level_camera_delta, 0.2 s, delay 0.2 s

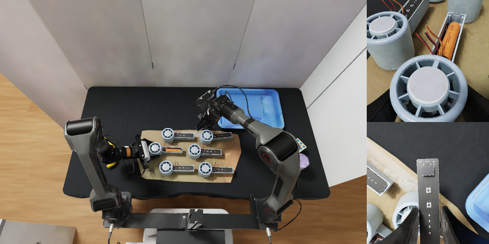R 110 892 461, -9 98 18, 76 -5 64, 20. L -130 984 362, 80 53 29, 31 4 -95, 59. Camera 1013, 0 89 46, 100 0 0

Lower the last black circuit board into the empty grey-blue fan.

R439505463501458504494 L500500500500500500459
